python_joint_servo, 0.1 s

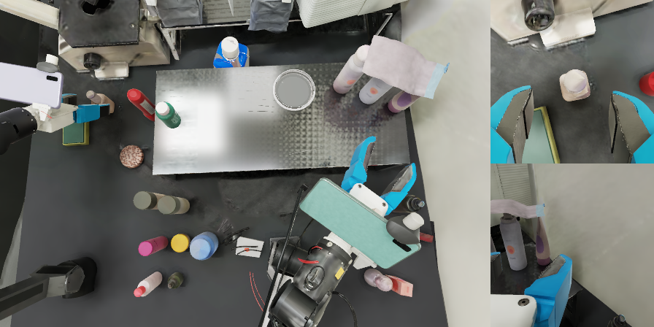R joints -26 17 -36 -26 38 162, 192 -464 297, 69 -67 -26, -70 -72 0, 74. L joints -4 89 -72 -8 43 152, 440 199 83, 52 -16 -84, -31 -95 -1, 82. Camera 120 -193 855, 15 0 -99, -10 -100 -1
right.servo_j([-0.449, 0.288, -0.625, -0.453, 0.671, 2.821])
right.gripper.move(0.074)
left.servo_j([-0.064, 1.552, -1.257, -0.135, 0.744, 2.655])
left.gripper.move(0.082)

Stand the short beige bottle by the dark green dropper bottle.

left.servo_j([-0.075, 1.647, -1.235, -0.142, 0.643, 2.663])
